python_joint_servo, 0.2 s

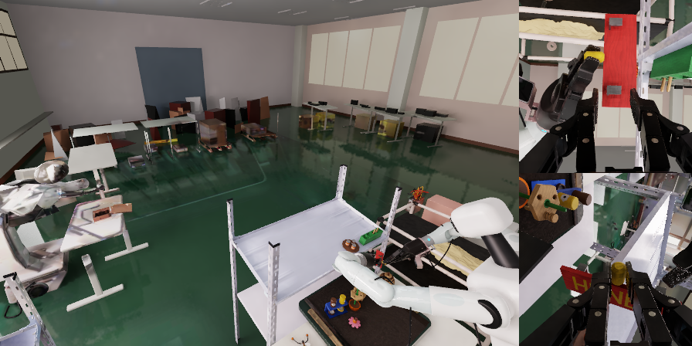R joints 96 -41 -105 57 -3 -55 -125, 481 -49 346, 28 85 -43, -9 48 87, 14. L joints -97 59 54 -31 -122 -87 -5, 499 12 395, 12 -88 -46, 98 17 -5, 31. Camera -117 1122 1421, 79 -45 -42, -49 -87 0
right.servo_j([1.681, -0.714, -1.838, 0.992, -0.059, -0.964, -2.181])
right.gripper.move(0.014)
left.servo_j([-1.689, 1.031, 0.948, -0.549, -2.124, -1.518, -0.093])
left.gripper.move(0.031)

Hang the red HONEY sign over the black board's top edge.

right.servo_j([1.677, -0.709, -1.845, 1.010, -0.044, -0.935, -2.134])
right.gripper.move(0.000)
left.servo_j([-1.708, 1.019, 0.945, -0.523, -2.128, -1.547, -0.080])
